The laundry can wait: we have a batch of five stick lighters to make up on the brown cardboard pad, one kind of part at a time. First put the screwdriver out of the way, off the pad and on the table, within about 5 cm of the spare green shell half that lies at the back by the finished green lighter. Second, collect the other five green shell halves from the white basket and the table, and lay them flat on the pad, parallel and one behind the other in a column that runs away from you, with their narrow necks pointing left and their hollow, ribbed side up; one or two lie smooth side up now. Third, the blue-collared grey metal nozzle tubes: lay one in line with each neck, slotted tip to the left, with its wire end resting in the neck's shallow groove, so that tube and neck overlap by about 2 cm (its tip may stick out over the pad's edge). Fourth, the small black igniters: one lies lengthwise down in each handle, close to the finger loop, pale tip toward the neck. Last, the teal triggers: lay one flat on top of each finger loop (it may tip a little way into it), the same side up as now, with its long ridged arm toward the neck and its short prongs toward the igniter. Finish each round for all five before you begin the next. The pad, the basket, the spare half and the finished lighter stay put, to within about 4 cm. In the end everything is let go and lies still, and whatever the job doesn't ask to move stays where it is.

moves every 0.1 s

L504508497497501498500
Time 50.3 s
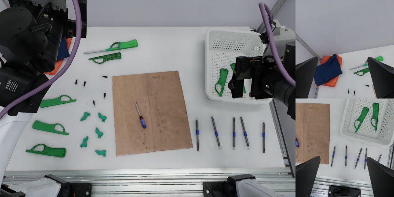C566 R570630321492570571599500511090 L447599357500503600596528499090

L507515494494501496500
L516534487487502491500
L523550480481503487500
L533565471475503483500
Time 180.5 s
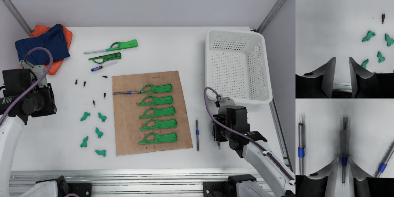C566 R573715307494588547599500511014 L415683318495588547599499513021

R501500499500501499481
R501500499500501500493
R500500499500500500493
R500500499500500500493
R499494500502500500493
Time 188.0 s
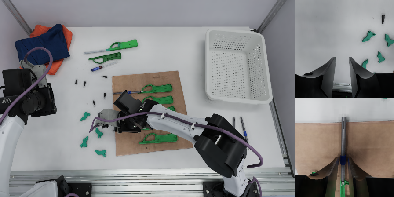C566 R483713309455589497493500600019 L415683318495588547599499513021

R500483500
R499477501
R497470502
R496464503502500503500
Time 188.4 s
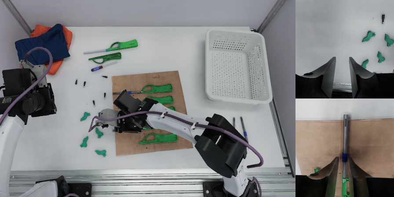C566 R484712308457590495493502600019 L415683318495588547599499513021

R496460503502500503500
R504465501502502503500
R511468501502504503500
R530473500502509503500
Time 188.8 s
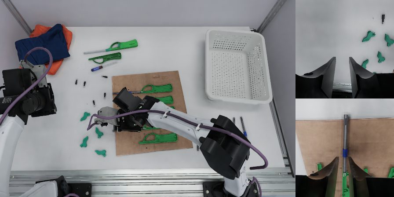C566 R485707308456590496494502600019 L415683318495588547599499513021

R549480497502514502500
R570486498502522501500
R579486503504527502500
R581485505505532503504
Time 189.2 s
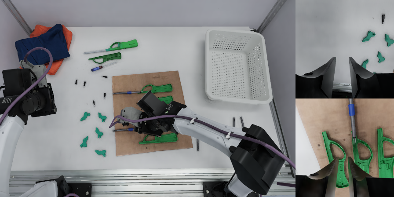C566 R504706304459591500510504599019 L415683318495588547599499513021

R581485506506534503500
R581488506506537503507
R581491504505539502500
R582494503504541501506
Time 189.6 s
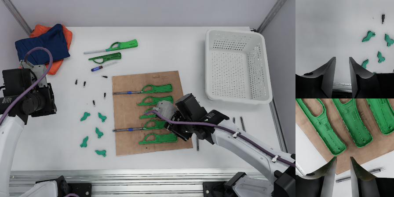C566 R534704305461590520549501587026 L415683318495588547599499513021

R581495501504543500500
R581496499503546500505
R582498495501547499500
R581501493500549499500
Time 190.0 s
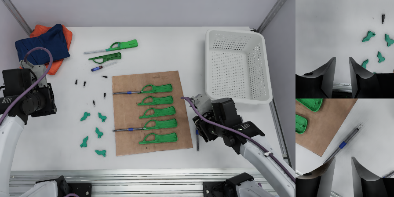C566 R559702306473588540583500556031 L415683318495588547599499513021

R580503492499550499500
R575506491499548499500
R570506491499546500500
R558509494499539500500
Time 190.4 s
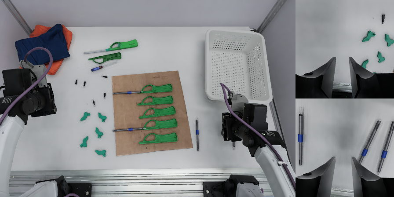C566 R582704305495588547600501508031 L415683318495588547599499513021

R549511498500532499500
R531512503501520499500
R519512507502511498500
R510506507503506498500
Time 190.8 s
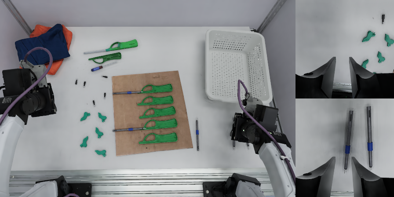C566 R591708304504590544599502488031 L415683318495588547599499513021

R508501507504503497500
R507498505503503497500
R507498504503503497500
R506499502502503498500
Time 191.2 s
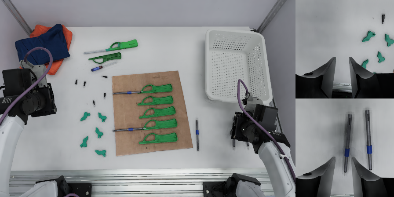C566 R591708306505589546599502487031 L415683318495588547599499513021

R506499502502502498500
R505499501
R504499500
R502499500
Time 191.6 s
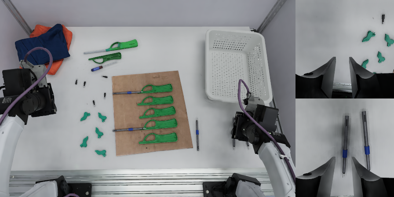C566 R592708306506588547599501486031 L415683318495588547599499513021

hold
hold
hold
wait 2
R501508500500502500500
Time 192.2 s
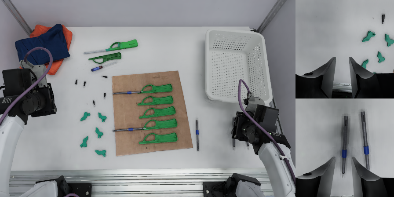C566 R592708306507588547599500485031 L415683318495588547599499513021

R502516501500504500500
R502519501499504500500
R502517502
R502510505
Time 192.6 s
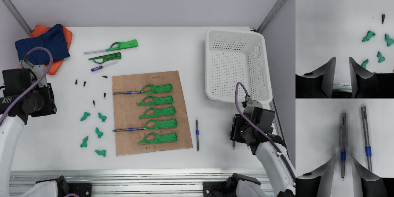C566 R593714305508589545598500483031 L415683318495588547599499513021

R501506505
R501504504
R500504502
R500503502
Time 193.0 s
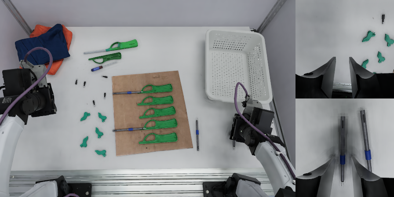C566 R593715306509588547598500482031 L415683318495588547599499513021

R499503501
R499502500
R499502500
R499502500
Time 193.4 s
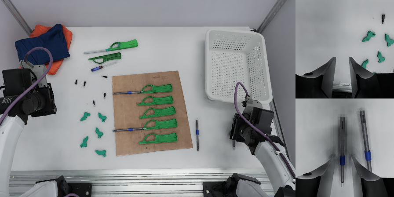C566 R593715306509588547598500482032 L415683318495588547599499513021

hold
hold
hold
hold
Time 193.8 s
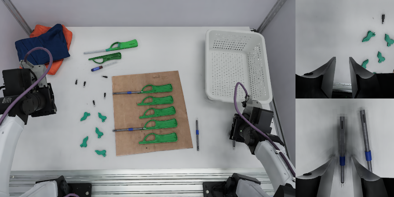C566 R593715306509588546598500481032 L415683318495588547599499513021

R500499500501500500469
R500499500501500500469
R500499500501500500481
R500499500500499500493
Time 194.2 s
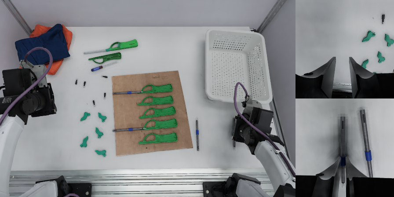C566 R593715306509588546598500481009 L415683318495588547599499513021

R500499500501499500493
R500499500501499500493
R499493501502499499493
R499487501504499499493
R496472501508497498493
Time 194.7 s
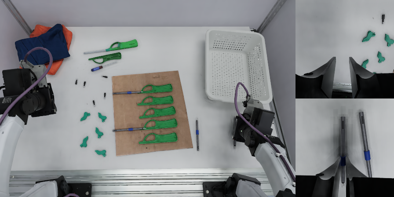C566 R593713307510586550598500481009 L415683318495588547599499513021

R493459500511495497493
R472458502510482497493
R452462506507468497493
R436477508500457497493
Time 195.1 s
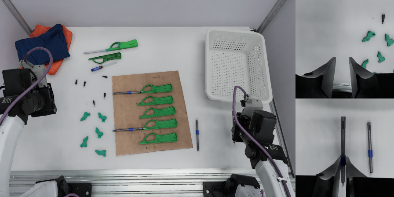C566 R588702308506578563600498493009 L415683318495588547599499513021

R431489508495453496493
R429498507493452496493
R428499509494451495493
R426496512497452496493
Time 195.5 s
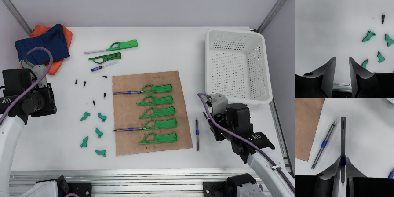C566 R563702308478584550589496546009 L415683318495588547599499513021

R424493515499453497493
R421490518501454499493
R418490520502455500493
R416491520502457500493
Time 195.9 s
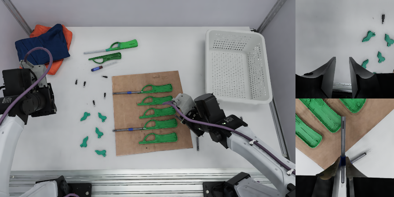C566 R540703311463587533560496580009 L415683318495588547599499513021

R414492518502458501493
R412493517502460501493
R412494515501461501493
R415496511500463501493
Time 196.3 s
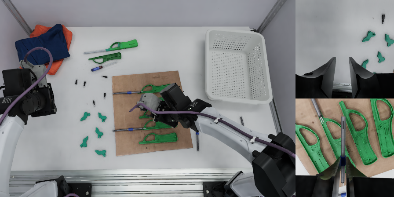C566 R513702317454587518525494597009 L415683318495588547599499513021

R419498507498465500493
R432501503497470500493
R441503500496474499493
R458508498494480498493
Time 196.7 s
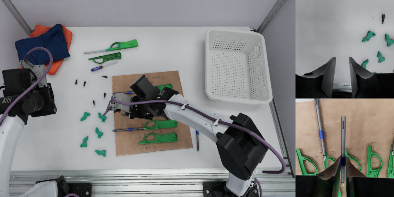C566 R491703321451587505499493600009 L415683318495588547599499513021

R468511497493484497493
R481513495493489496493
R488513493493492496493
R493508491494494497493
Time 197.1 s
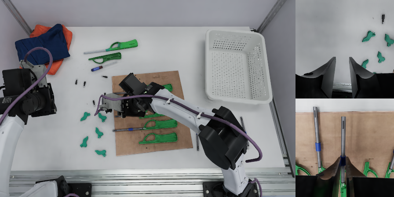C566 R486707322454589499491497600009 L415683318495588547599499513021

R494503491495495499493
R494500492496495500493
R494498492497495501493
R494498493497496501493
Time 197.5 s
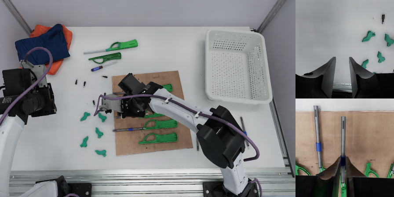C566 R486708322455589497491498600009 L415683318495588547599499513021

R494499493497496501493
R494499494497496501493
R496500495498497500493
R499501496
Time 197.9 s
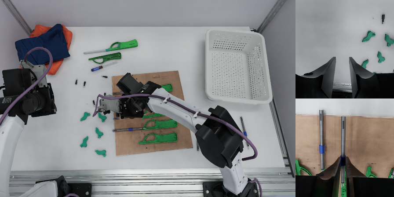C566 R484707320454589494487500599009 L415683318495588547599499513021

R501501498
hold
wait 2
R496506502
R493512504
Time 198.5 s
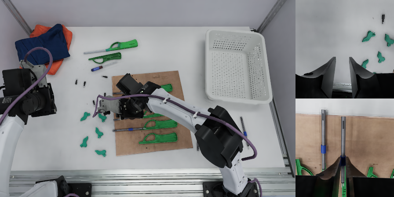C566 R484708320455589493486501599009 L415683318495588547599499513021

R493514504
R493513504
R494507504502502502493
R495503505503502502493
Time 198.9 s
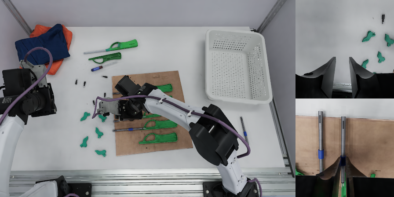C566 R483712320456589492486502599009 L415683318495588547599499513021

R496502504502502502493
R498503502
R500504501
R500504501
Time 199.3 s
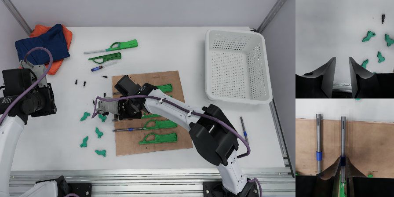C566 R482712321455589493486501599009 L415683318495588547599499513021

R501504500
R501504500
R502504499
R502503499
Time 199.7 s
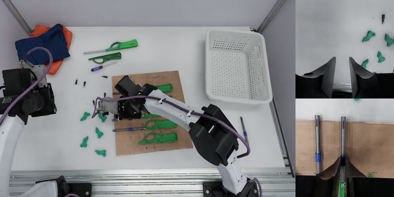C566 R482712321454589494487500599009 L415683318495588547599499513021

R502502499
R502501500
hold
hold
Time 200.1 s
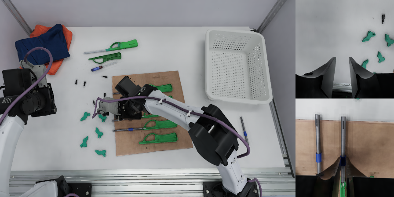C566 R482713320454589493487501599009 L415683318495588547599499513021

hold
R500499501501500500514
R500499501501500500511
R500499500500500500509
hold
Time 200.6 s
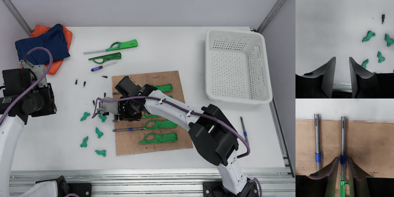C566 R482713321455589494488501599019 L415683318495588547599499513021

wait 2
R500496500
R500494500
R500489500
R500484500
R499478500
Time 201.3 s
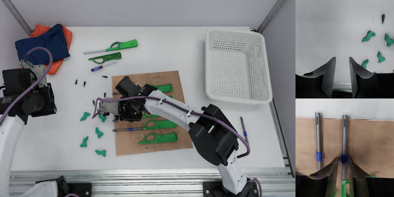C566 R483713320456589493488502599019 L415683318495588547599499513021

R498471502
R497465503
R497462503
R504467501502501502500
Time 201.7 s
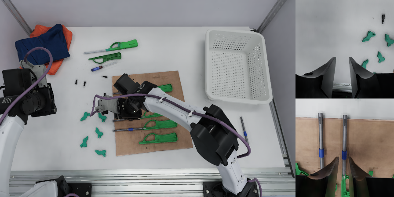C566 R483710320456590492488503599019 L415683318495588547599499513021

R510472500502502502500
R527477497502505502500
R542482494502508502500
R560487493502513501500
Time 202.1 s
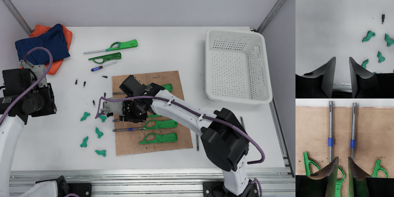C566 R491706316457590492490504599019 L415683318495588547599499513021

R568486499503517503500
R575486502505521504500
R579487501505523504500
R581489499505526504506
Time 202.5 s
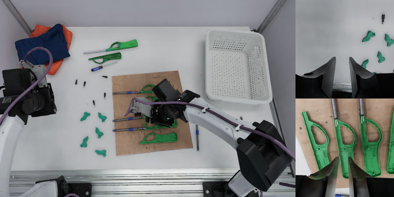C566 R517705313457590502511503599019 L415683318495588547599499513021

R582490498505528503506
R582492497504530503508
R582494496504532502500
R582496495503535501506
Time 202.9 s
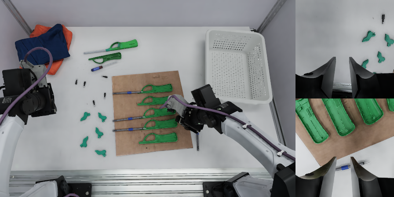C566 R544703311458589518542501591028 L415683318495588547599499513021

R582498493502537501500
R581499491501540500500
R581501488500542500500
R579503485499543500500
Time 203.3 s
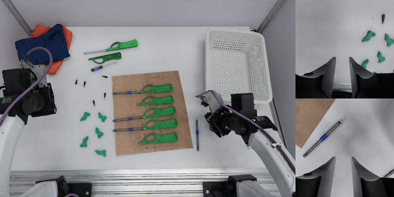C566 R570702310470587538576499565031 L415683318495588547599499513021

R579504483498543501500
R574505484498541501500
R570507485498539501500
R557510489498532501500
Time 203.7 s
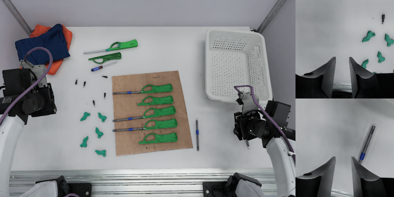C566 R594703306488588547597500525031 L415683318495588547599499513021

R549513494499526501500
R532515501500516500500
R520514505501509500500
R511509506502504499500
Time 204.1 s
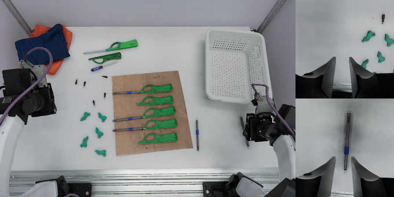C566 R603707306495589546600501508031 L415683318495588547599499513021

R507504505
R505501504
R504501502
R504501501
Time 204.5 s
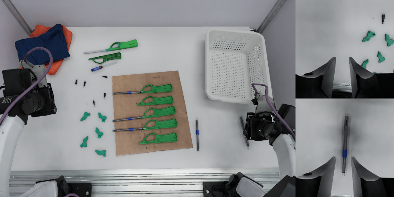C566 R604708307496588547600500508031 L415683318495588547599499513021

R503501500
R503501500
R502502499
R502501499
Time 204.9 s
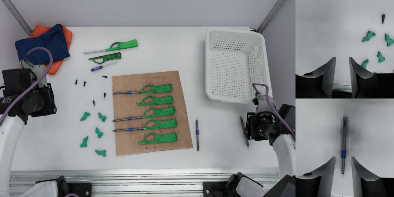C566 R604708307497588548600500507031 L415683318495588547599499513021

hold
hold
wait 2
R500508501500501500500
R500516501500503500500
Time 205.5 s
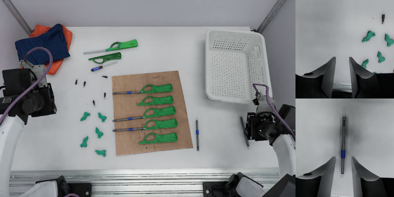C566 R604709307497588548600500506031 L415683318495588547599499513021

R500519501
R500516502
R502508505
R502504506502500498500
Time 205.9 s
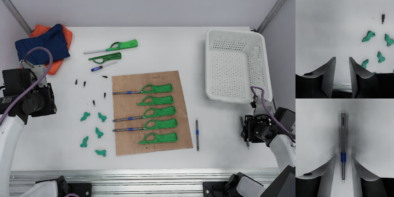C566 R604714306497588546600501503031 L415683318495588547599499513021

R501502505
R500502503
R499501502
R499501502
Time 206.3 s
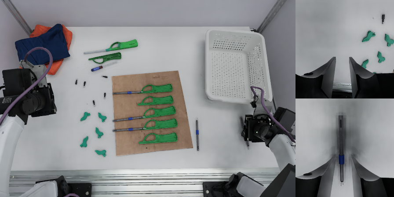C566 R605715307498588547600500503031 L415683318495588547599499513021

R498501501
R498501501
R498500501
hold
